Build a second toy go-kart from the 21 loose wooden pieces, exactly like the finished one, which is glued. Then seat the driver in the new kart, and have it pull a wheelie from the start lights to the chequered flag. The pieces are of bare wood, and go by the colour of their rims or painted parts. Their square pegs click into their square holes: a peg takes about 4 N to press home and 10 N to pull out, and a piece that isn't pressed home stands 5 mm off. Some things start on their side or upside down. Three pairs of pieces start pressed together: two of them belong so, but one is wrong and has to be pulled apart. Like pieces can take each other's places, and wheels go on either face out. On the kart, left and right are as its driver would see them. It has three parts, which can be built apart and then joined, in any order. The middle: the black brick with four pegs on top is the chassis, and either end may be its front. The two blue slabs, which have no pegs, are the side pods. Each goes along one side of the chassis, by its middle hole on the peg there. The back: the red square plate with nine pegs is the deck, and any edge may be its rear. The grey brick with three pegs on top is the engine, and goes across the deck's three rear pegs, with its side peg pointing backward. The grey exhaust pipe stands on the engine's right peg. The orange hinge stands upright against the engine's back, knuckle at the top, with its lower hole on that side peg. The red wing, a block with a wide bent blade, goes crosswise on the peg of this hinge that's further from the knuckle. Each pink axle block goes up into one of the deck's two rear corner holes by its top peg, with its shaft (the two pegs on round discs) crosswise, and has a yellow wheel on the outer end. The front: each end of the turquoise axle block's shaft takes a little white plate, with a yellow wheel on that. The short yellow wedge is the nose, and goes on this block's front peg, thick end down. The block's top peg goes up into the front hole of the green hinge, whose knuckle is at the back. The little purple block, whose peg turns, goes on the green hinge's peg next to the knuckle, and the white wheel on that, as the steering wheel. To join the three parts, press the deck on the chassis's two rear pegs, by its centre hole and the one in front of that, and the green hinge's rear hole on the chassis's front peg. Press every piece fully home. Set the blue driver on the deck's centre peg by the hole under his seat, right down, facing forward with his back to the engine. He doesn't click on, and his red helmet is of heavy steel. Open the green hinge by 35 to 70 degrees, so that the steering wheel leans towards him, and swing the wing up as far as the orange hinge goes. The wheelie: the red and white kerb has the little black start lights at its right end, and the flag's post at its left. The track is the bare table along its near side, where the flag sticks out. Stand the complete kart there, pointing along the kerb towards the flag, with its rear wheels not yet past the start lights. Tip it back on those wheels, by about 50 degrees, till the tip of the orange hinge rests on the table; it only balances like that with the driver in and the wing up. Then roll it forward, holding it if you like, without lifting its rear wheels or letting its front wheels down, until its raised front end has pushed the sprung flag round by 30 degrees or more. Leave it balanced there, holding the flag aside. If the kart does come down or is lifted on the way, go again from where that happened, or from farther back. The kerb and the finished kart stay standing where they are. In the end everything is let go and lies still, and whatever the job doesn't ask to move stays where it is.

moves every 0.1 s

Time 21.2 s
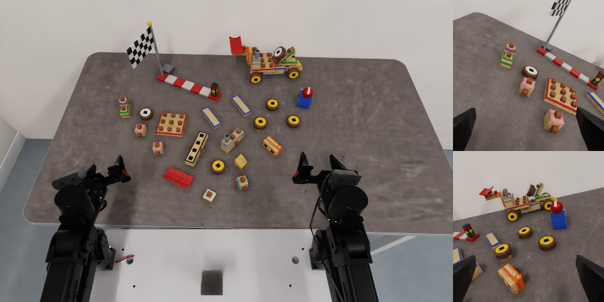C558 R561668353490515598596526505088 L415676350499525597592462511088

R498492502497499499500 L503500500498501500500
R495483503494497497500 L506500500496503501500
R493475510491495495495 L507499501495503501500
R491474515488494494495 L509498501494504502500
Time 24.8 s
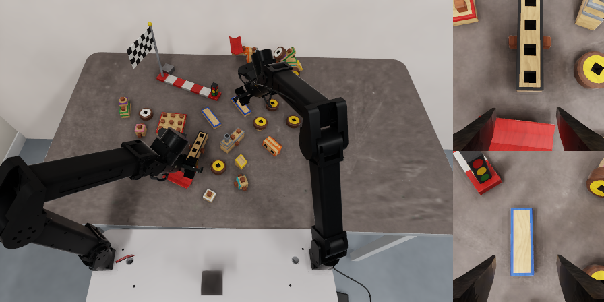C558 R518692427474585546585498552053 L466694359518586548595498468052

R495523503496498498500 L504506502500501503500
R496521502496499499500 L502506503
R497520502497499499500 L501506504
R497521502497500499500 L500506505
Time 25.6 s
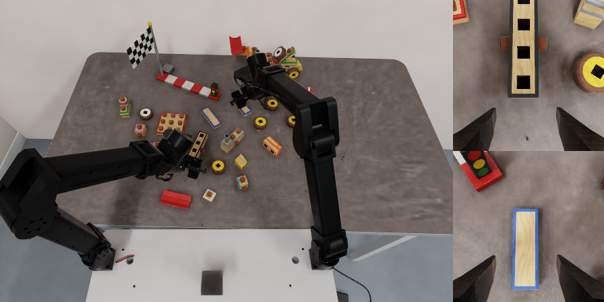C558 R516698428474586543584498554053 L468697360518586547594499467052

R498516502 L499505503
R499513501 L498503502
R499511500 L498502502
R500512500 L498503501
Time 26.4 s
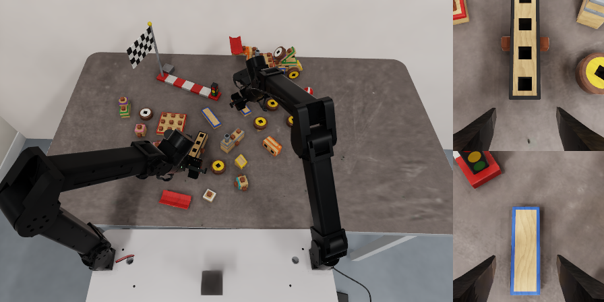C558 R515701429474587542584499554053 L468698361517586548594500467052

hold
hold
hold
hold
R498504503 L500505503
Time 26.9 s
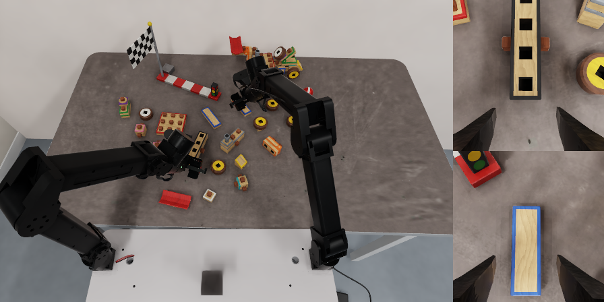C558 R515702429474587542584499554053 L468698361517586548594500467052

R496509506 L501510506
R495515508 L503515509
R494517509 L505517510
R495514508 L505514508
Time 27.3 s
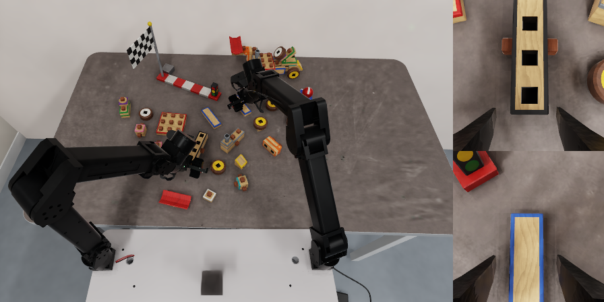C558 R513708432474587541584499554053 L468704365515587548595501467052

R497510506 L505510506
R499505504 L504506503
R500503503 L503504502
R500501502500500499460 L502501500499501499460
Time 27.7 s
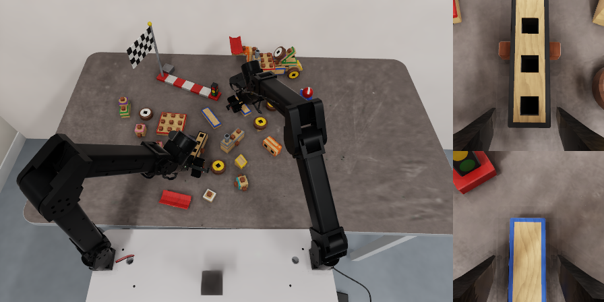C558 R512710433474587542584499554046 L469706366516586548595501467045

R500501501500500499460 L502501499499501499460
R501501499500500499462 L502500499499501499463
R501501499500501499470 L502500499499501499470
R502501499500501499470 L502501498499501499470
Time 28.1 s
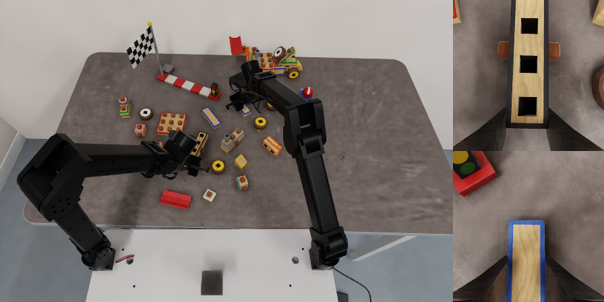C558 R512710434474587542584499554031 L469706366516586548594501467031

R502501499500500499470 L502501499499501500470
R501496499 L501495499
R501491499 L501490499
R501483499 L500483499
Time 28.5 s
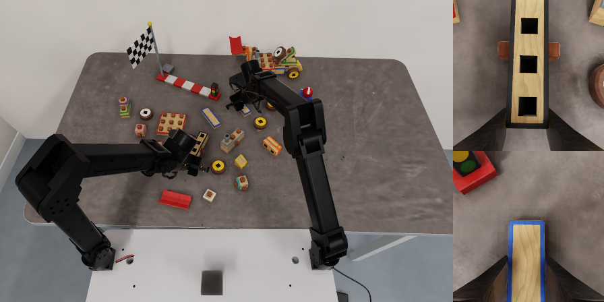C558 R512709433474588541584499554031 L469704366516587546594500466031

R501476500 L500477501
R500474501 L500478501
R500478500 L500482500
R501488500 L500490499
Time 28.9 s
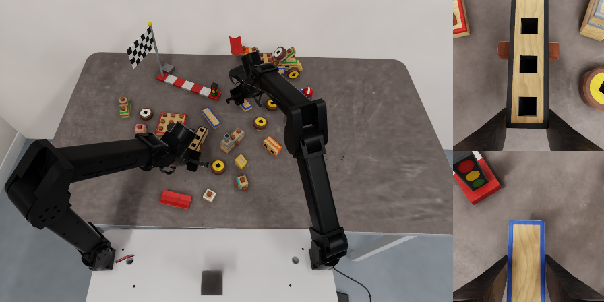C558 R512702433475587541584499554031 L469697366516587546594500466031

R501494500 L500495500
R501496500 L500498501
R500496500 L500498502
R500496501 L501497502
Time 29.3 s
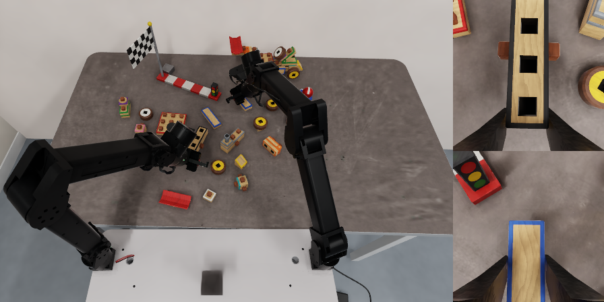C558 R512701433475587541584499554031 L469697366516587546594501466031

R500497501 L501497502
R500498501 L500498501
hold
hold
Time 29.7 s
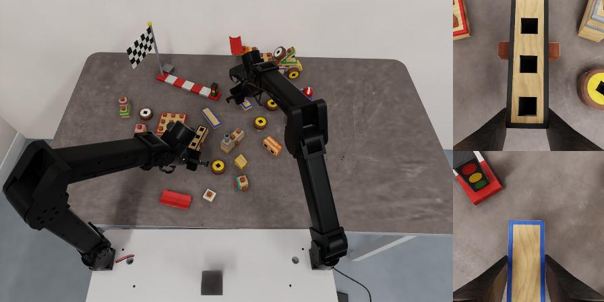C558 R512701433475587541584499554031 L469696366516587547594500466031

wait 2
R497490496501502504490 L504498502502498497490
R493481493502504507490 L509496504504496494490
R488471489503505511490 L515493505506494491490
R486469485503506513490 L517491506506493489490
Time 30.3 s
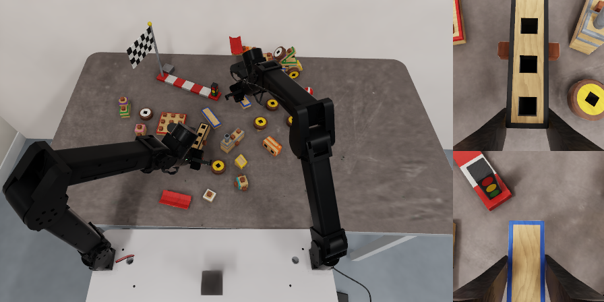C558 R510692430470584545586504550031 L473695367521583552595495470031

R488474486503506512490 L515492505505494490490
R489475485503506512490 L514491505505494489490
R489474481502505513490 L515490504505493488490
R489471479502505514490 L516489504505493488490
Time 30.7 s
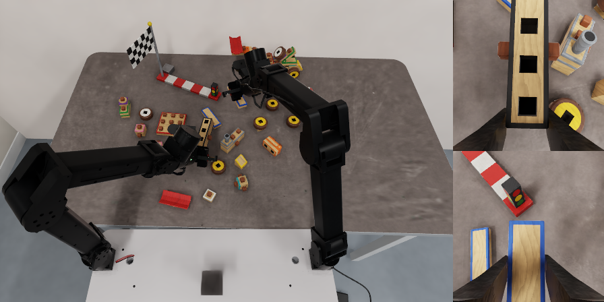C558 R507682422461577550588516544031 L478692368527576559596483477031

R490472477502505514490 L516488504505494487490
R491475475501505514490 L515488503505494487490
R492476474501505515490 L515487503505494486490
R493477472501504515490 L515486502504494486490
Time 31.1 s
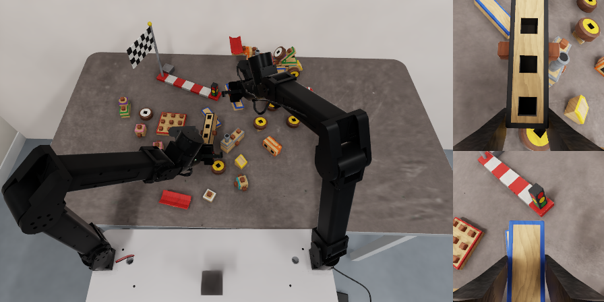C558 R504672411452569554587530539031 L484688369535568565593469482031

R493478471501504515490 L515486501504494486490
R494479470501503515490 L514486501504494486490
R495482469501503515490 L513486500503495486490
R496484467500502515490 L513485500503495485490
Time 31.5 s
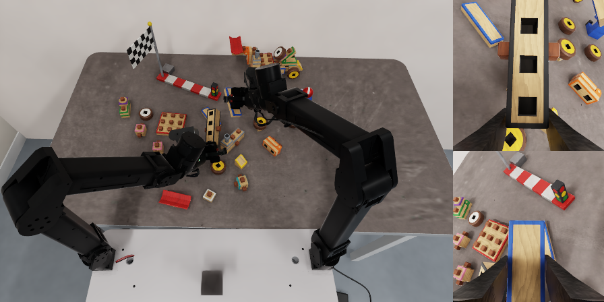C558 R503665400444561556583543537031 L489685368541559569589456486031

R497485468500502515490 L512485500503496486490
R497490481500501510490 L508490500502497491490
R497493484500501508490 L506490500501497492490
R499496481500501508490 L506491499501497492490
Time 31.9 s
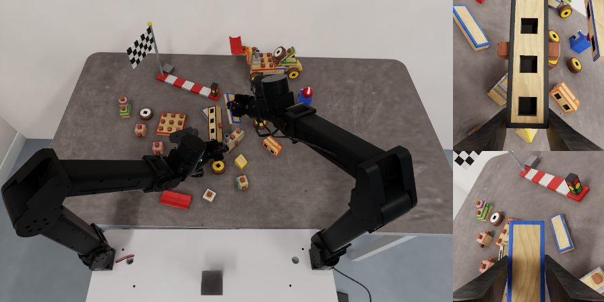C558 R503662390437553557577554534031 L493680368546551573582444489031

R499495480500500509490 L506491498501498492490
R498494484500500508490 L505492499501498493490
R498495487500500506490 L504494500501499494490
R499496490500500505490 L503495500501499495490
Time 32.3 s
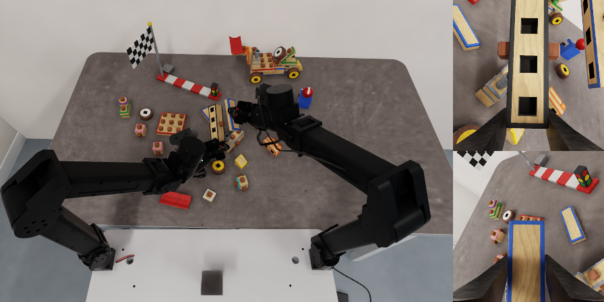C558 R503660383433548557572561534031 L494678367548547574577437490031

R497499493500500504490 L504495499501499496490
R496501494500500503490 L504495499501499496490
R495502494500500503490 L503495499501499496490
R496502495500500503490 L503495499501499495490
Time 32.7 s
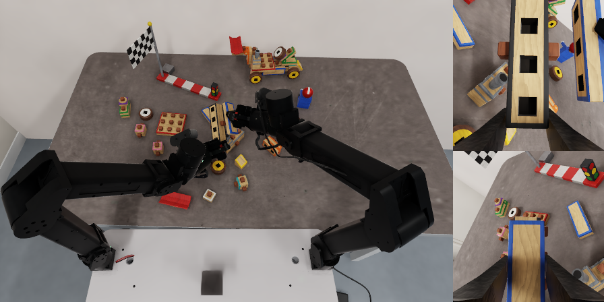C558 R501661381431546556570563534031 L496677367550544575574434490031

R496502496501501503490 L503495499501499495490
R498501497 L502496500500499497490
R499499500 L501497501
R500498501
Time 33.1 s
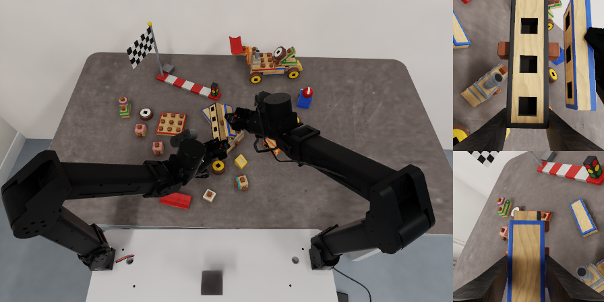C558 R500662379430544556569565534031 L496676366550542575572431490031

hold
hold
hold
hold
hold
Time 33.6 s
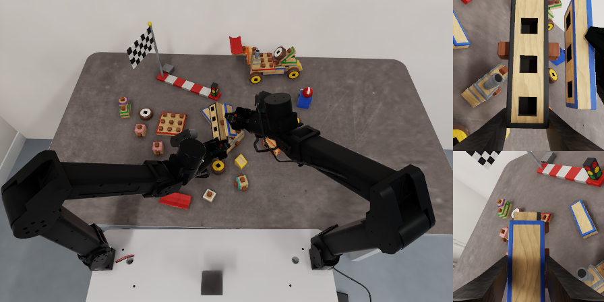C558 R500661380431544557568565534031 L496676367550542576572431491031

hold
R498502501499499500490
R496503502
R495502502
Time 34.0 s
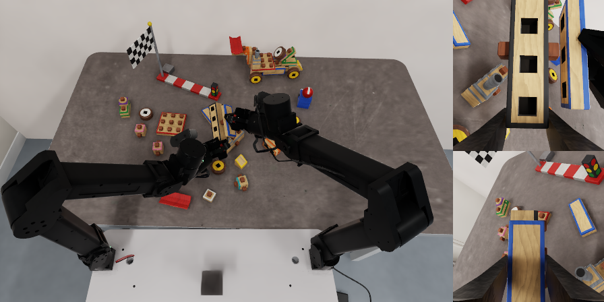C558 R500663380431545556569565533031 L496676367550542576572431491031

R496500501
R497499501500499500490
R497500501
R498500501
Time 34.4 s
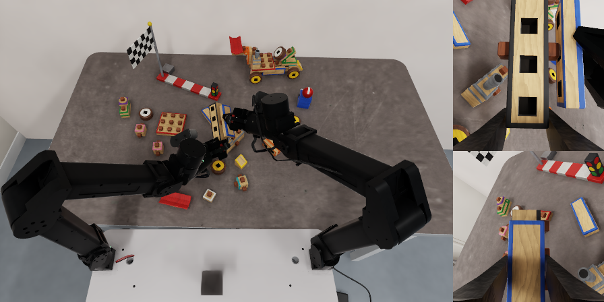C558 R499663380430545556568565533031 L496676367550542576572431491031

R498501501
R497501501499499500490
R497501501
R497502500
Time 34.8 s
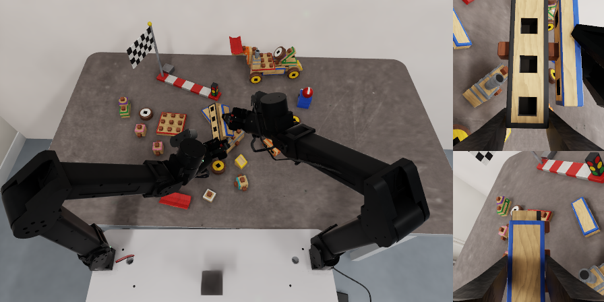C558 R498663381430545555568565533031 L496676367550542576572431491031

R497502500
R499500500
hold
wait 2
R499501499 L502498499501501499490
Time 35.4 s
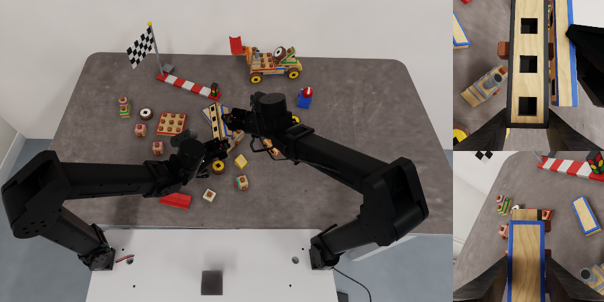C558 R498664380430545555568565533031 L496676366550542576572431490031

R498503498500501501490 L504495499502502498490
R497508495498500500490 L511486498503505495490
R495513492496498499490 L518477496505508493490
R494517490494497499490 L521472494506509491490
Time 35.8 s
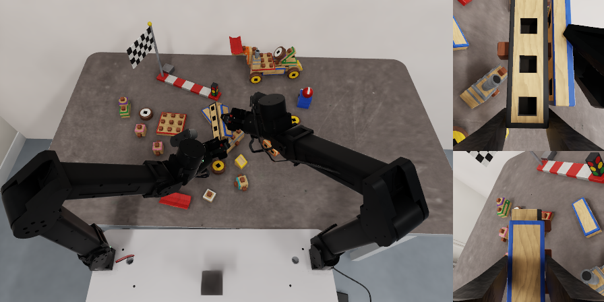C558 R497664381430545556568565533031 L497675367551541576571431489031

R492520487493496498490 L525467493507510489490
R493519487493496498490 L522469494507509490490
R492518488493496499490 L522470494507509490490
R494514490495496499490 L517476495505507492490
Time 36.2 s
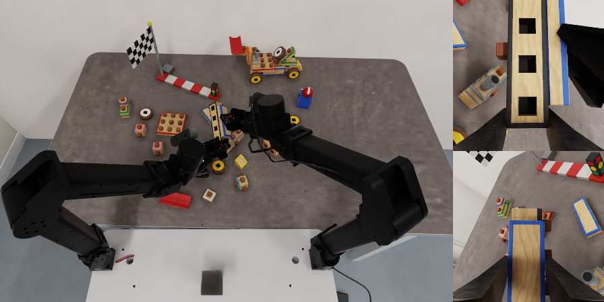C558 R497664381431544557568565533031 L497675367551541576571431489031

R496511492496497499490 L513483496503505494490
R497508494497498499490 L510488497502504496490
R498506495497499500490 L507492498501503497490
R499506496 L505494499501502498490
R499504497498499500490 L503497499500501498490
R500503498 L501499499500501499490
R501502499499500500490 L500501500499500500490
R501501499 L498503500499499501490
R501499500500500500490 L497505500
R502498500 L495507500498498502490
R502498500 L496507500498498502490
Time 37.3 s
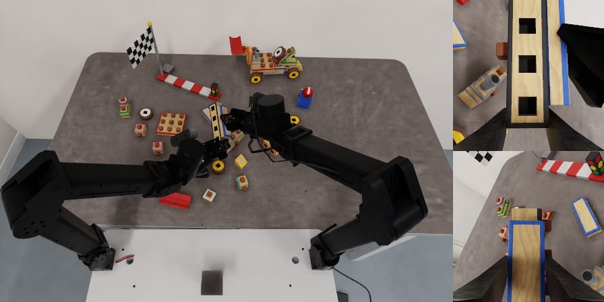C558 R497664381431545557568565533031 L497675366551541576571431489031

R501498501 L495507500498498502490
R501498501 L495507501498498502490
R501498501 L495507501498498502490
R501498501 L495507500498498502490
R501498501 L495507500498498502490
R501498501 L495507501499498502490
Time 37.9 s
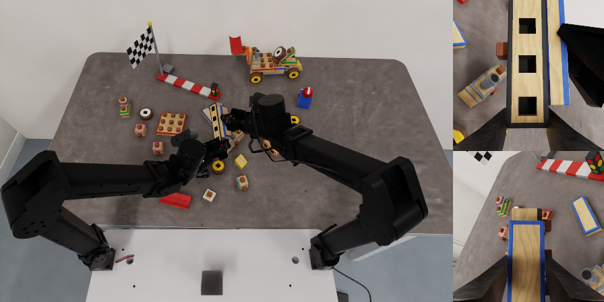C558 R497664381431545556568565532031 L497675366551541575571431489031

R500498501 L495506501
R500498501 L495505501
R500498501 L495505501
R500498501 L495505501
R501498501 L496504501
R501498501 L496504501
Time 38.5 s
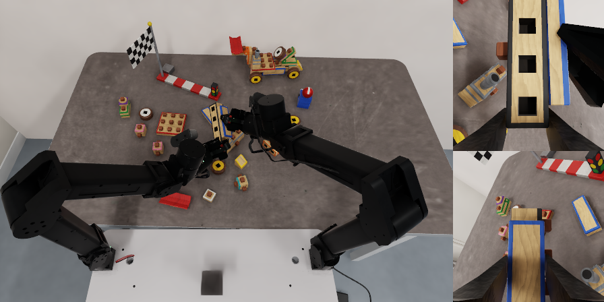C558 R497664380430545556568565532031 L497675366551541575571431489031

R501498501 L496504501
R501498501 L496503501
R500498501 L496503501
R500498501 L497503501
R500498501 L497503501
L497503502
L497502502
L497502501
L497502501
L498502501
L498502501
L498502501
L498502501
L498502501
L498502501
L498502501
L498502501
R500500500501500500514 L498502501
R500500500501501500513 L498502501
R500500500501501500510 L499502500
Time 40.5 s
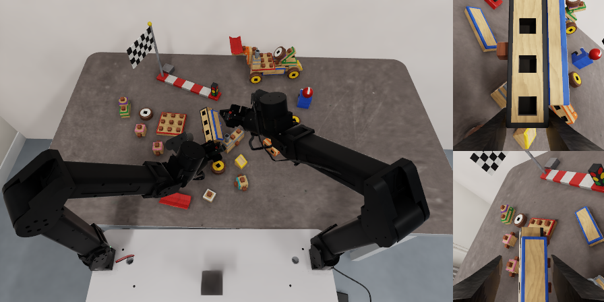C558 R498661382430541559567565534042 L490681368540548578578437498031

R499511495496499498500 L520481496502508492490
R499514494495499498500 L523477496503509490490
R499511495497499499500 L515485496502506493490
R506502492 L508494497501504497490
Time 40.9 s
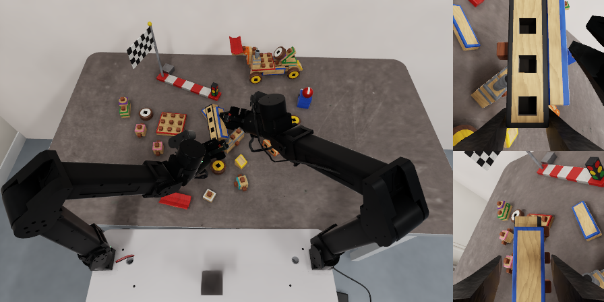C558 R498663381431543558568565533043 L494677367547544577574433493031

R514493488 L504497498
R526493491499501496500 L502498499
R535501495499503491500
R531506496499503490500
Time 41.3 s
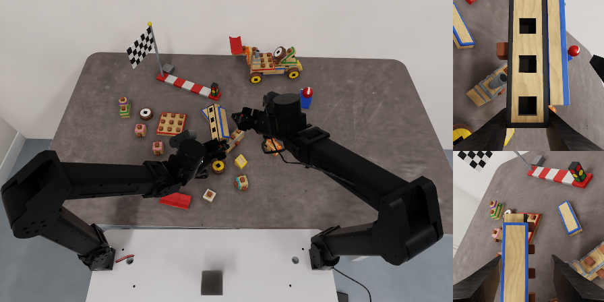C558 R508661379435547560573562531043 L495677367549543576573432491031

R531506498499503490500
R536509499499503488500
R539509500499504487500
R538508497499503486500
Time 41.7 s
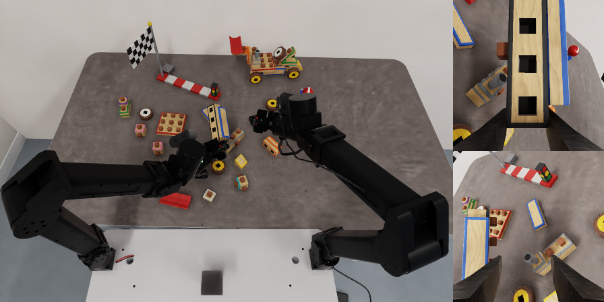C558 R519663379444555562581553527043 L495677367549543576573432491031

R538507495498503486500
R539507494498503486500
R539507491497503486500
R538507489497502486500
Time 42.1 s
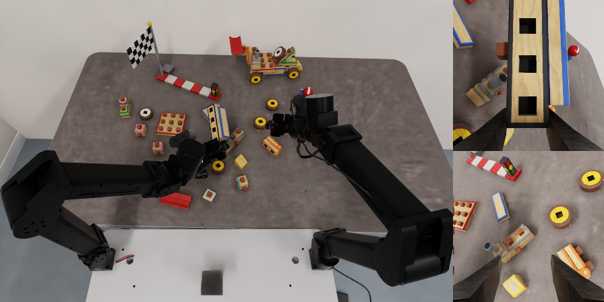C558 R534666377457565563590539521043 L495677366549543576573432491031

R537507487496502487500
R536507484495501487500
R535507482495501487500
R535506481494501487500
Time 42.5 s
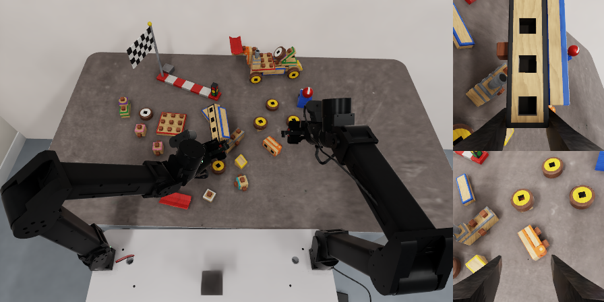C558 R550668371472575560596523516043 L495677366549543576573432491031

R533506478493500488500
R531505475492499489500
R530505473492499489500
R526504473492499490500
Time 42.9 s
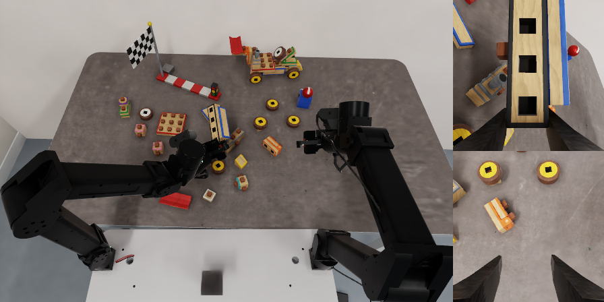C558 R563670362484584553599510514043 L495677366549543576573432491031

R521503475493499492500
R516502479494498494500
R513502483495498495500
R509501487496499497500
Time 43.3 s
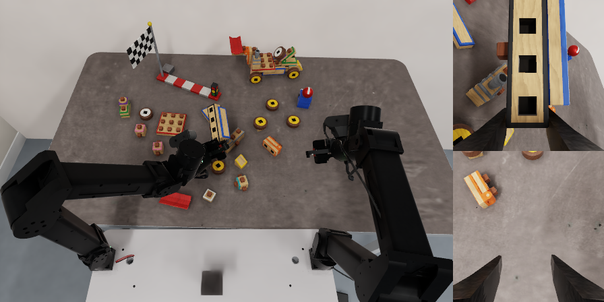C558 R569671356491588546599503515043 L495677366549543576573432491031

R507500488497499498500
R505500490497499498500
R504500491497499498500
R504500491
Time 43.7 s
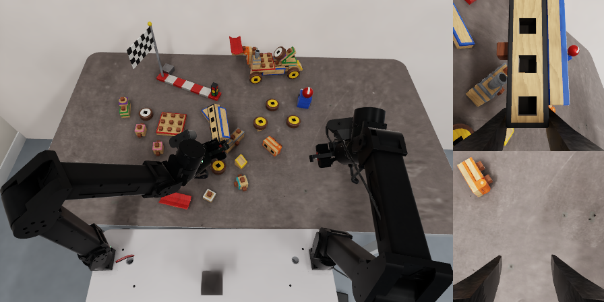C558 R571672352493590543599500516043 L495677366549543576573432491031

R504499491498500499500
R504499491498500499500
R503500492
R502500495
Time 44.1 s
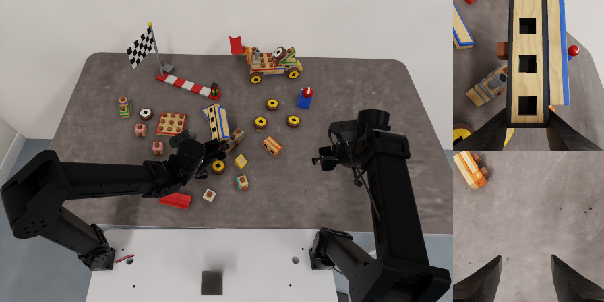C558 R573672350494591542599499516043 L495677366549543576573432491031

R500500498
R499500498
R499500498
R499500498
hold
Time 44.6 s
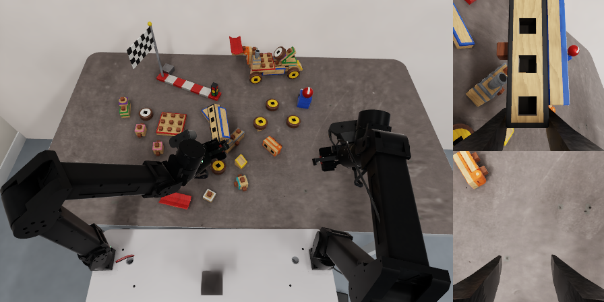C558 R573672350494591542599499516043 L495677366549543576573432491031

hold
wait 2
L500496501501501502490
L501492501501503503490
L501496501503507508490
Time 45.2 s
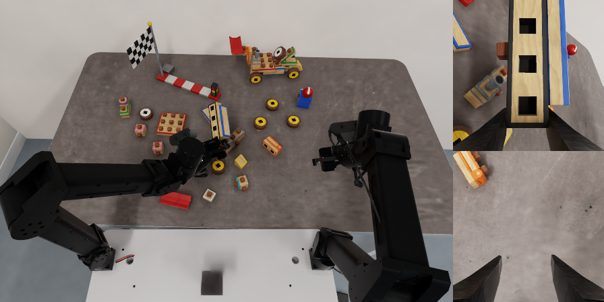C558 R573672350494591541599500516043 L496675367551543575574434488031

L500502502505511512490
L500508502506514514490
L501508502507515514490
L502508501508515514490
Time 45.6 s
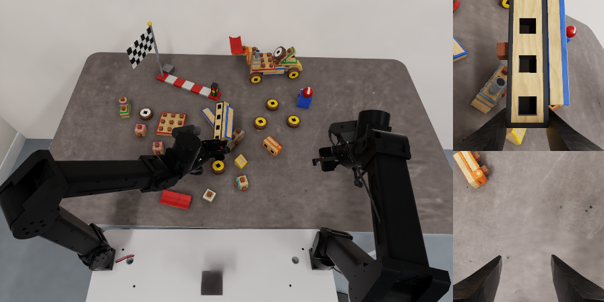C558 R573672350494591542599500516043 L495676368555546570580446473031

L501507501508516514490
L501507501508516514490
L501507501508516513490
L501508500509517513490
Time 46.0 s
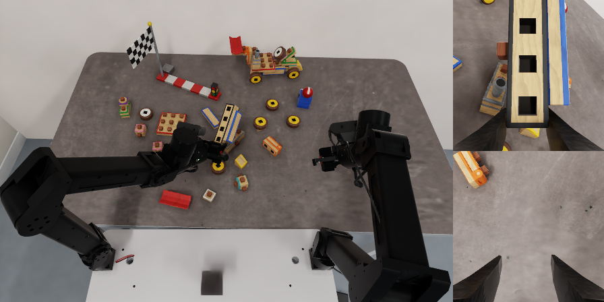C558 R573672350494591542599500516043 L496679368561549563579466450031

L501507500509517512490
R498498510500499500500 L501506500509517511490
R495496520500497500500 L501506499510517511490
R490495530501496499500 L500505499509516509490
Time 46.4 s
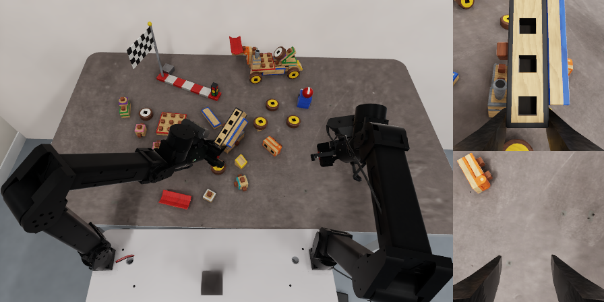C558 R571671354492591541598500519043 L495681369565551556571484431031

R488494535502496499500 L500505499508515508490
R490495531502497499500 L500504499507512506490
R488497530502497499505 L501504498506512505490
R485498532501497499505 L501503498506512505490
